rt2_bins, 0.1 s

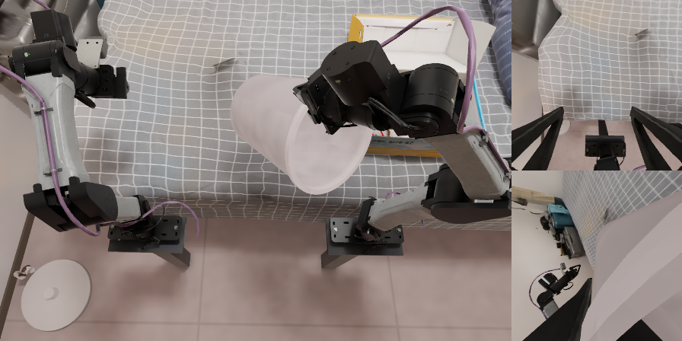R 155 -81 969, 60 51 -62, -40 -48 -78, 10. L 270 357 827, 46 1 -89, 2 -100 0, 90. Camera -212 -4 1470, 39 1 -92, 1 -100 0

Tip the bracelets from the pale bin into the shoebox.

0 128 128 128 128 127 128 255 128 128 128 128 128 128 0
